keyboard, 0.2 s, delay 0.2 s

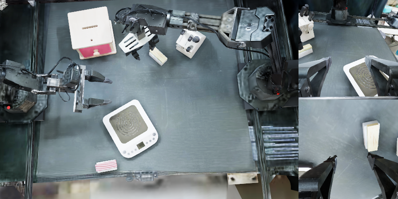R -16 887 377, 8 99 -9, 80 -1 59, 51. L -133 824 216, 96 29 -3, 0 -11 -99, 62. Camera 992, 0 97 22, 100 0 0

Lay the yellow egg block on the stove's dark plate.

R> d6 f4 w4 k1 q1 l1 x1
